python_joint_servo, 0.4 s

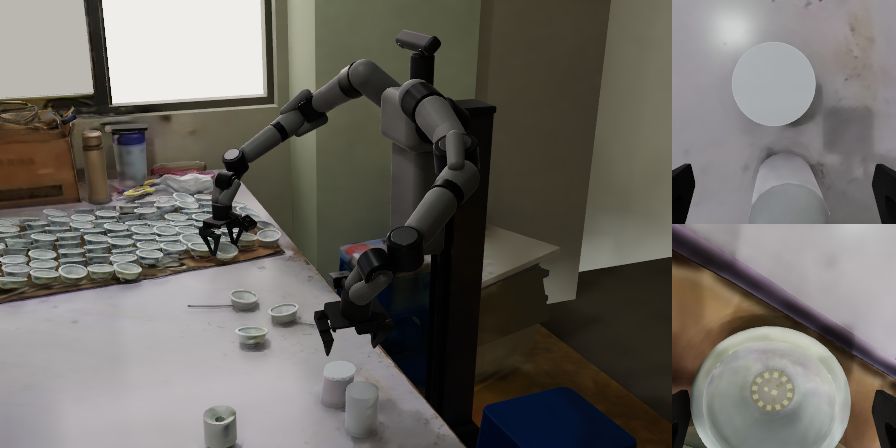R joints -37 58 -50 -86 -35 -20 -62, 437 -310 42, 1 0 -100, 79 61 1, 90. L joints -35 71 -35 -53 4 -41 -78, 375 518 144, -3 -30 -95, -100 6 1, 89. Camera 845 1693 849, -33 -88 -34, -94 35 0
right.servo_j([-0.647, 1.006, -0.875, -1.499, -0.612, -0.349, -1.086])
right.gripper.move(0.090)
left.servo_j([-0.619, 1.241, -0.607, -0.926, 0.065, -0.719, -1.367])
left.gripper.move(0.089)

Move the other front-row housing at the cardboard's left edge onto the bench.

right.servo_j([-0.640, 1.004, -0.877, -1.493, -0.624, -0.357, -1.076])
right.gripper.move(0.079)
